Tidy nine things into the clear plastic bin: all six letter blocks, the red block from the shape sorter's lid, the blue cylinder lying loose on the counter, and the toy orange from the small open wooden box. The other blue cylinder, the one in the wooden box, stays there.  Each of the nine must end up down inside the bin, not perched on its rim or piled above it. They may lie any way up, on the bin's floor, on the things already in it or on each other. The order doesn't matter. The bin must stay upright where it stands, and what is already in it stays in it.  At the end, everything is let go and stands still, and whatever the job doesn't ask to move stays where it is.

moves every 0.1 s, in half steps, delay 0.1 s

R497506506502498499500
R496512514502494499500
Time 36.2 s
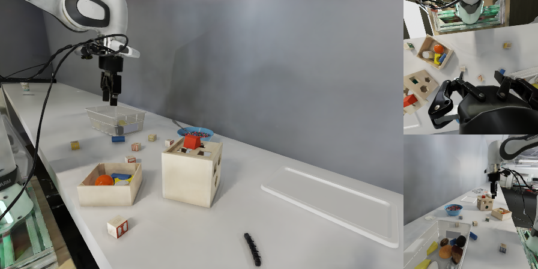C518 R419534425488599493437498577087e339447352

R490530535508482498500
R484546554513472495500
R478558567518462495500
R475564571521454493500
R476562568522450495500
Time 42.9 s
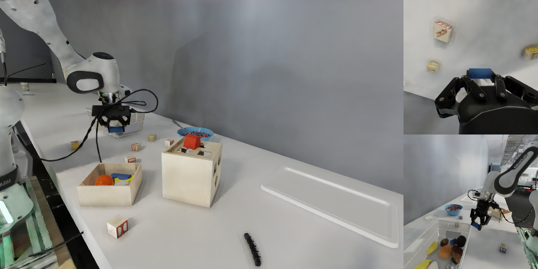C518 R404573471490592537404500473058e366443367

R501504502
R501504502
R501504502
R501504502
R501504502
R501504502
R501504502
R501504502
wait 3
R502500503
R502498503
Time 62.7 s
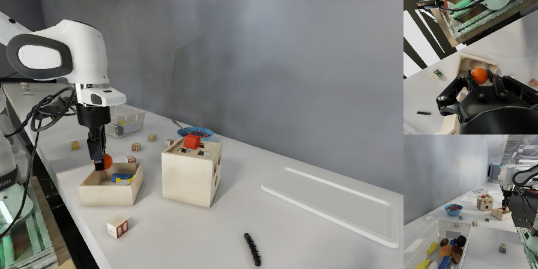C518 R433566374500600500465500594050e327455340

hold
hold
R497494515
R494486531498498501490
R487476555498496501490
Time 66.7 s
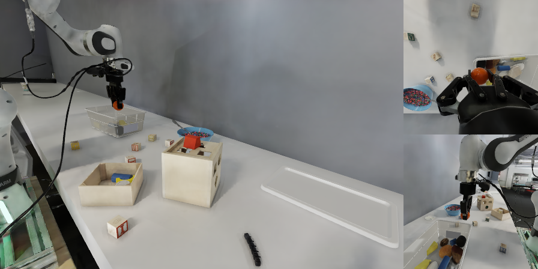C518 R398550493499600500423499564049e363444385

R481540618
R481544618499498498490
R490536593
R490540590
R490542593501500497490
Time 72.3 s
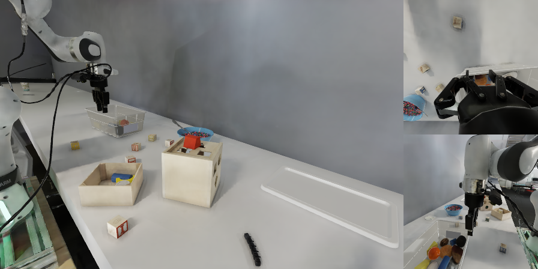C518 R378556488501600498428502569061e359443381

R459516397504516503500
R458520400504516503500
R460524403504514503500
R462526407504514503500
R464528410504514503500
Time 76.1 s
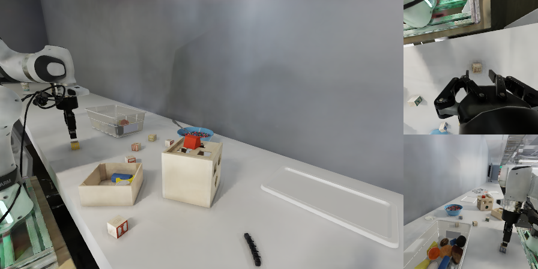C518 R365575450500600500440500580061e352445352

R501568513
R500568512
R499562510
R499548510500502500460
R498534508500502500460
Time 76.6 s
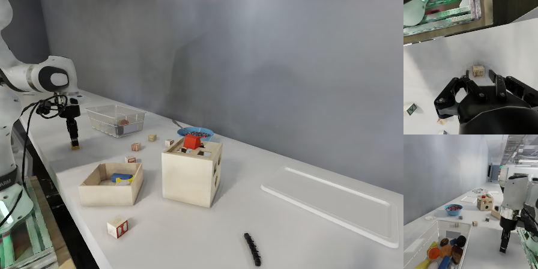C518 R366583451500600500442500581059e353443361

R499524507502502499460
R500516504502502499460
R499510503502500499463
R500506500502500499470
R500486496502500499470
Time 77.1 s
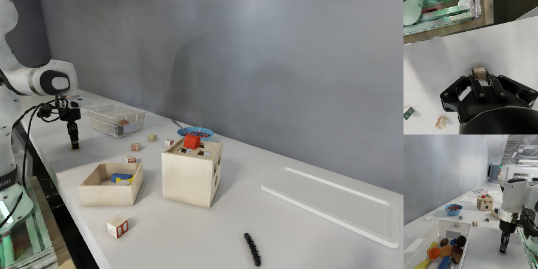C518 R366586451500600499442500582030e354443364

R500466491502500499470
R498426492
R500388496
R498402501
R498430501
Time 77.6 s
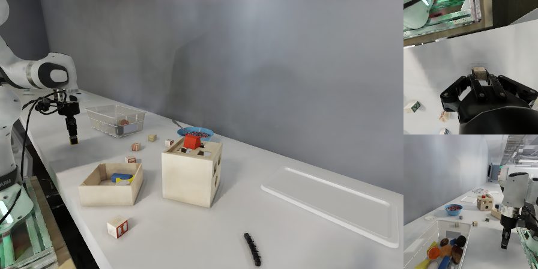C518 R366576450500600499442501582030e352444356

R496466497
R495488496
R495500496
R496502497
R495502498
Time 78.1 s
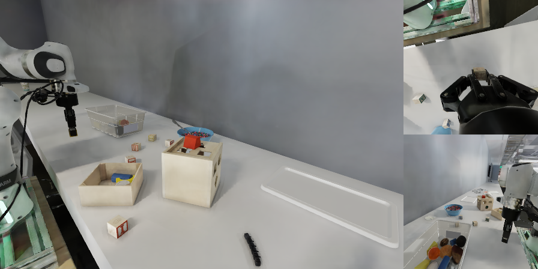C518 R366571450501600500442501582030e350446348

R496500500
R496500500
hold
hold
hold
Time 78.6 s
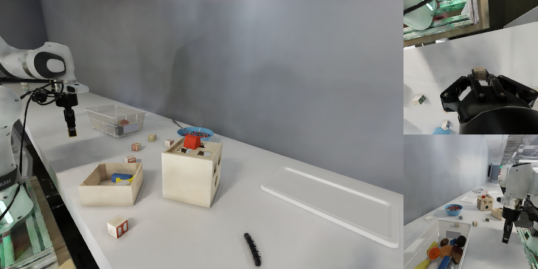C518 R365571450500600500442500582030e351446348

hold
R501488522
R504478544500498500490
R504464569500496500490
R505458587498494501490
R507456595496492500490
R510460600496490500490
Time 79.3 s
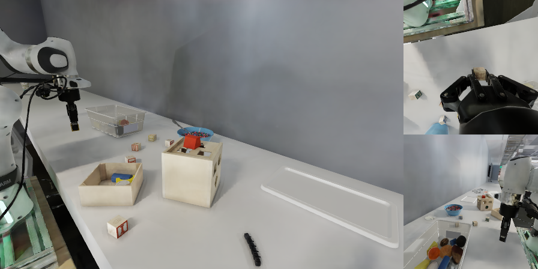C518 R365565459499600502441498581030e352445353

R511462602495488498490
R513464602495486498490
R516466603494486497490
R517466605494486497490
R518468607495486496490
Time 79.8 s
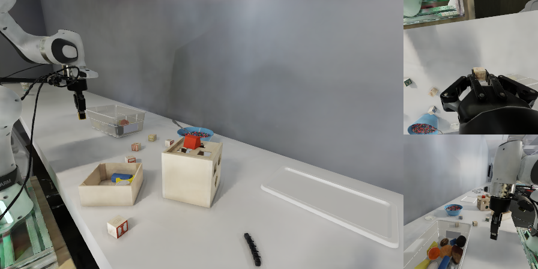C518 R365556475499600502437498577030e354443365

R518470607495484496490
R519474608496484497490
R517476609496484497490
R517484612496484497490
R517490614495484496490
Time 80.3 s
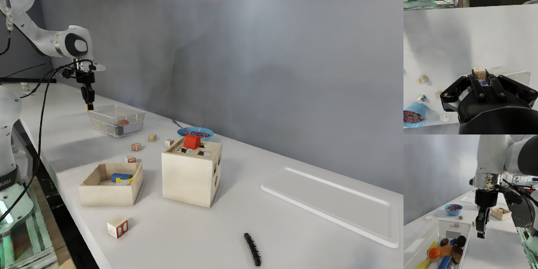C518 R366551491498600502432497573030e357443377

R517500617495484496490
R515508618495484496490
R513518618496484497490
R510526618496484497490
R508534617496484497490
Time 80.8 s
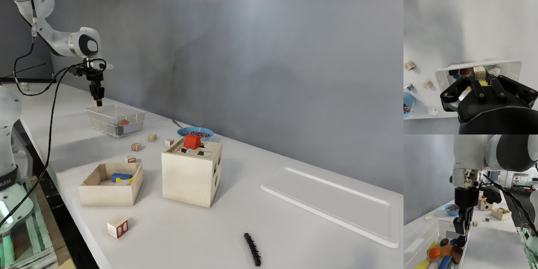C518 R368550510499600501426498567030e361447395

R507540615496486497490
R506532588496488497490
R506536586498490497490
R506538588498490497490
R506530572498492497490
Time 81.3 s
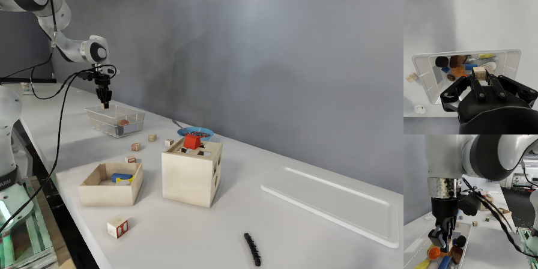C518 R369557525499600500423499564030e364453410

R506538577499492498490
R505546579499492498490
R506560581499492498490
R506566577500494496490
R505556563500496496490
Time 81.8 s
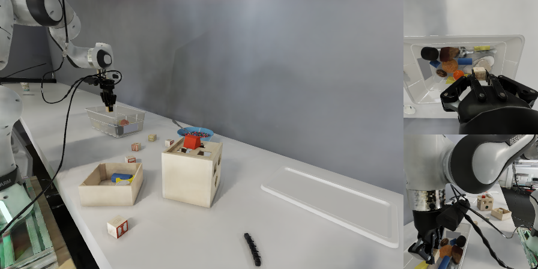C518 R369565535498600499421499562030e365460421

R505552554
R506544547
R506540540
R507536537
R507530533
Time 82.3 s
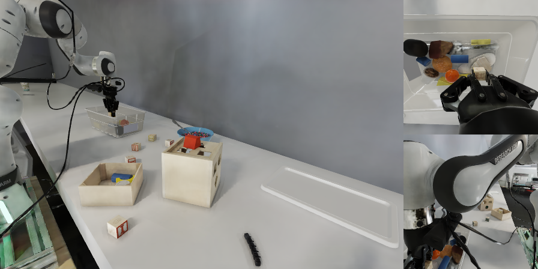C518 R369573540498600498421500561030e366466428

R506526527
R507524521
R507524517
R506524515
R505524513
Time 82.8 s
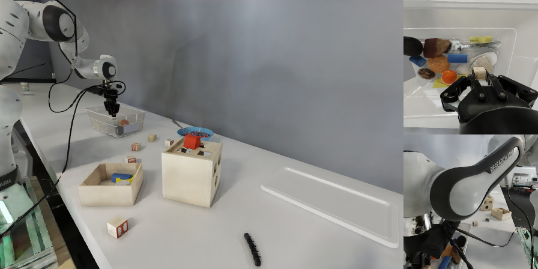C518 R369577541498600498421500561030e366468430

R505518513
R506514510
R506510510
R506508510
R506508510504498495514
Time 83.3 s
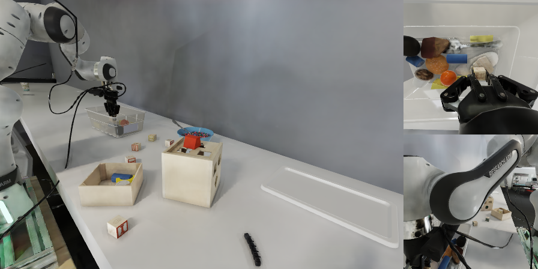C518 R369578541498600498421500561030e367469430

R506508510504498495511
R504508507503500498511
R500506504502500499506
hold
hold
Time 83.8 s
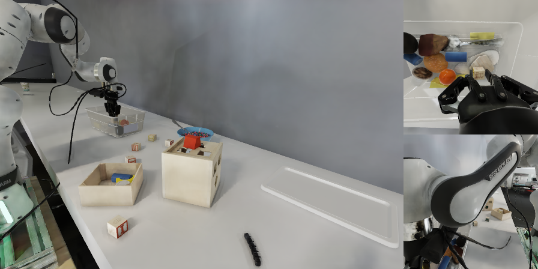C518 R370579542500600500420500560042e367469430

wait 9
R505460493
R513420486
R534386458
R554366429
R564384409497498502530
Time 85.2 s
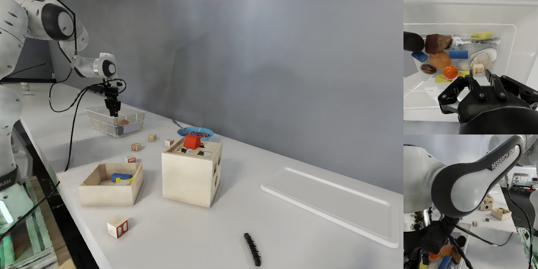C518 R372571542501600501421500561042e367466427

R563414399497496504530
R556446395496496505528
R550466397496496505518
R548474398497496506508
R549476399497494506500
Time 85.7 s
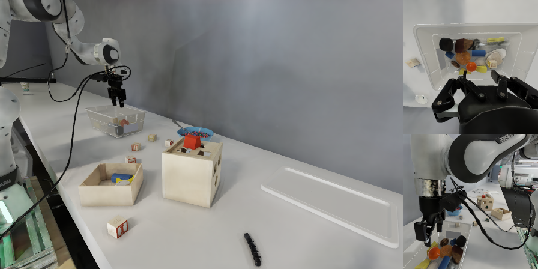C518 R385557528503600500421502561072e368456414

R552474400498494505500
R554472404501494506500
R552474405501494506500
R551474406503494505500
R550476408503496505500
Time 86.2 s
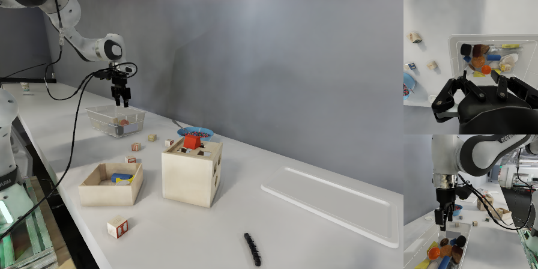C518 R396553513502600498420503560072e368450403

R551478410503496505500
R551478410504494507500
R552478412504494507500
R550478413506494506500
R550478413505494504500
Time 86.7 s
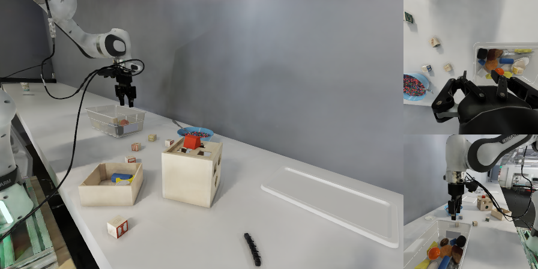C518 R409549497502600498420503559072e367446392

R548480414505494504500
R549480415505494504500
R549480415505494504500
R550480417505494504500
R549480415505494504500
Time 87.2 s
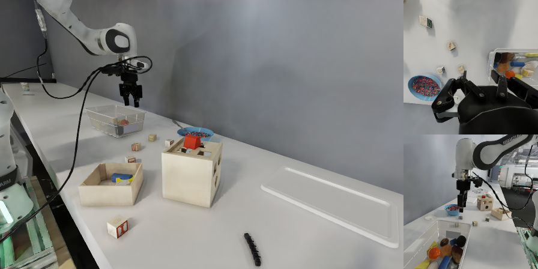C518 R421546483502600498419503559072e365444384

R551480415503492505500
R551480415503492505500
R551480415503492505500
R550478413502492503500
R550478413502492503500
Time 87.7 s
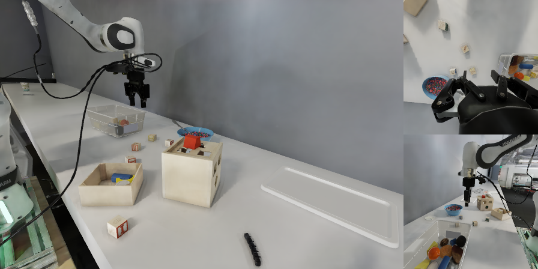C518 R431544471501600500418501557072e364443377

R549478411499492503500
R551478410499492503500
R552480412499492503500
R552480412501492502500
R552480412501492502500
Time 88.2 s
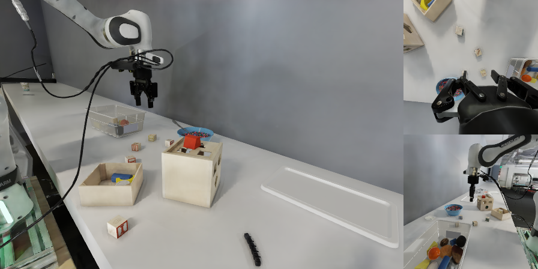C518 R443541457501600500417501556072e363443372

R550480413499492503500
R550480413499492503500
R551480415499492503500
R552480416499492503500
R555478417499492503500
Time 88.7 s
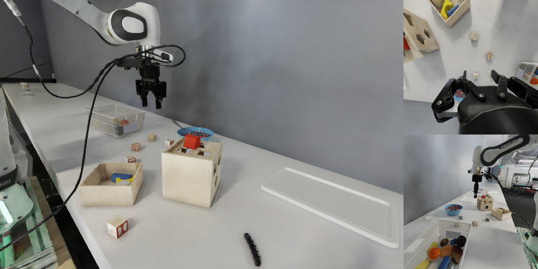C518 R455539441501600500416501555072e363443368

R556476419499492503500
R558474420501492502500
R559474421501492502500
R559476421499492503500
R561478420499494503500
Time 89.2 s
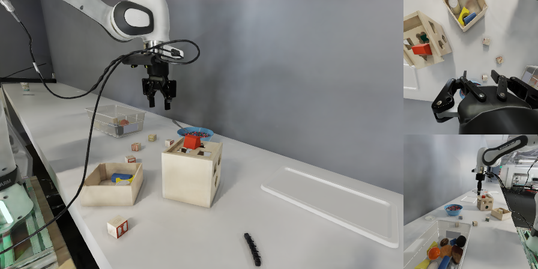C518 R466536426502600501416501553072e364443366

R564480421497494504500
R566484422497492504500
R568488421497492504500
R569490423497492504500
R569492423497494504500
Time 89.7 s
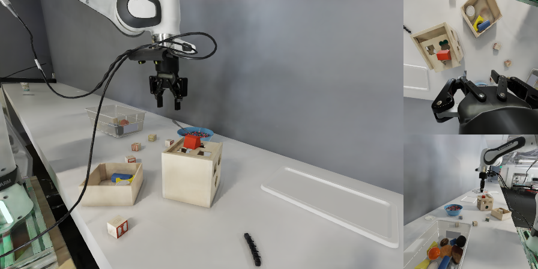C518 R477533412502600501415501552072e366443366

R567496426498494505500
R567500431498494505500
R564510435501494506500
R559514442501494506500
R547514460503494505500
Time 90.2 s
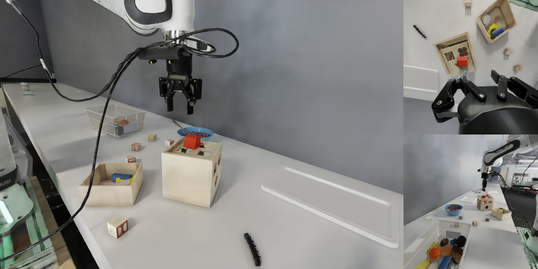C518 R486533399502600499414502551072e371444368

R543516469502496503500
R537518477502496503500
R536518478504496503500
R535516481503496501500
R531514483504496500500
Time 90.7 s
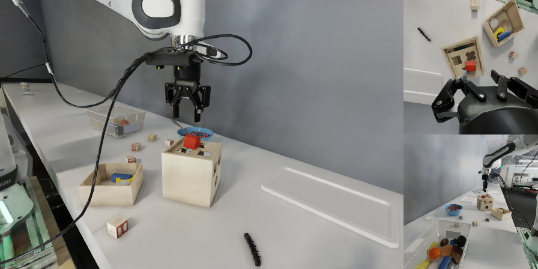C518 R492538392500600498414501551072e376444372

R529512486504496500500
R526510490504496500500
R526510490504496500500
R525510491504496500500
R525510491504496500500
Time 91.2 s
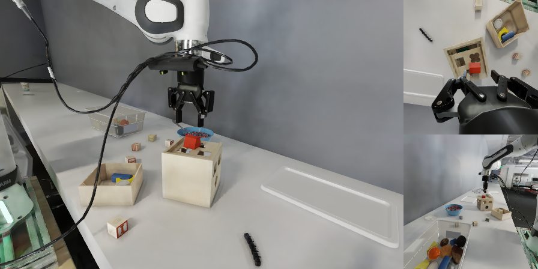C518 R494540389500600498414501551072e378445373

R522506495504496500500
R519504497504496500500
R518500499504496500500
R516498500506496499500
R516498500506496499500
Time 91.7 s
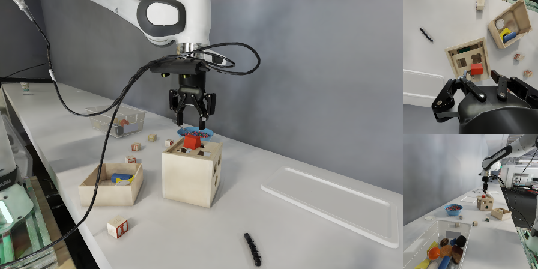C518 R495541389500600497414501551072e379445374

R516498500506496499500
R512498498
R509500500
R505500502
hold
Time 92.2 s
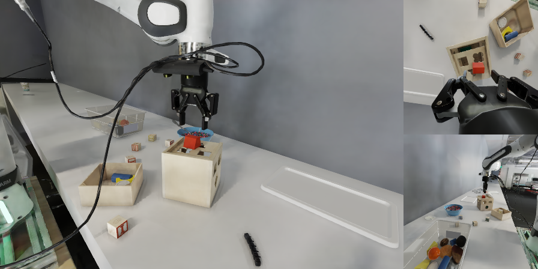C518 R497541389500600500413500549072e380446375

hold
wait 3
R497520506
R498540513
R500556512
R501564511
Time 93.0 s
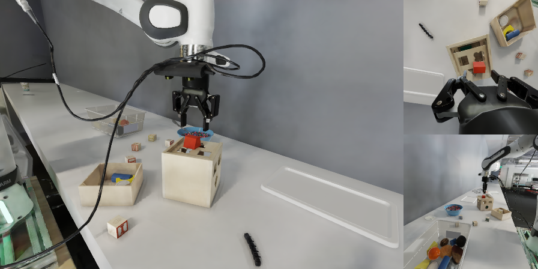C518 R497543389500600500413500549072e381446376

R499562507
R497554506
R493538504500498500460
R493524504500498500460
R490514503500500500460
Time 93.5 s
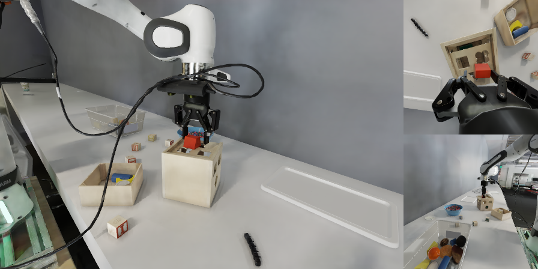C518 R498553390500600499413500549065e385447379

R490510503502500499460
R488506502502500499460
R486504503503500501460
R480484502503500501460
R476464502503500501460
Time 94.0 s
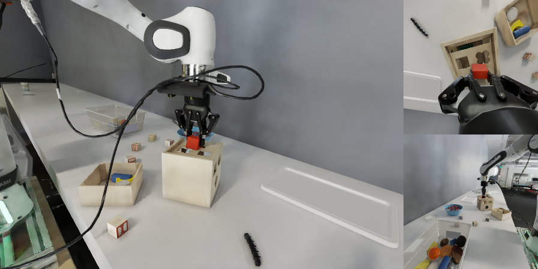C518 R499553390500600499413500549040e385447379

R476422502
R478384501
R479396500
R481428499
R480466497
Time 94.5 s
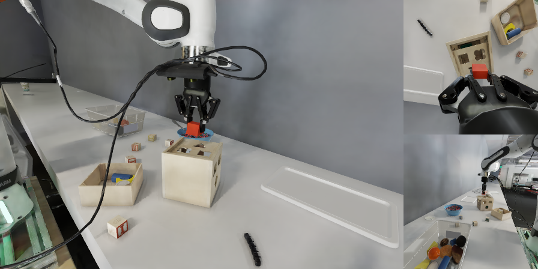C518 R498539391501600503412500548040e382446376

R480490497495502503490
R482498496493502504490
R482498496493502504490
R486496499
R488496500
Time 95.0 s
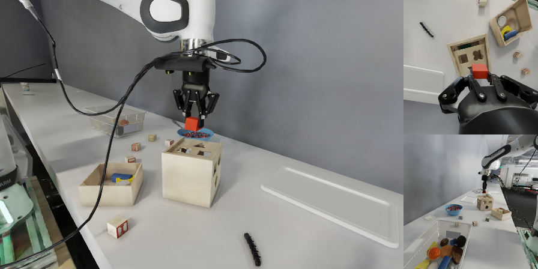C518 R497539390499600500412499548040e380446375

R493494499
R495494498
R496496500
hold
hold
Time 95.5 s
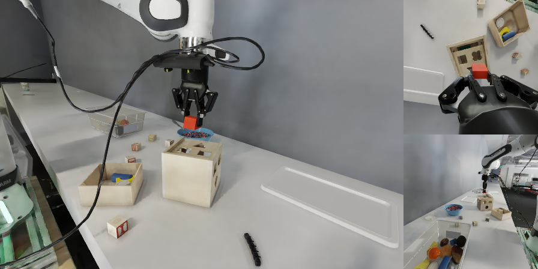C518 R496538390499600500413500549040e380446375

R498504501
R498504501
hold
hold
hold
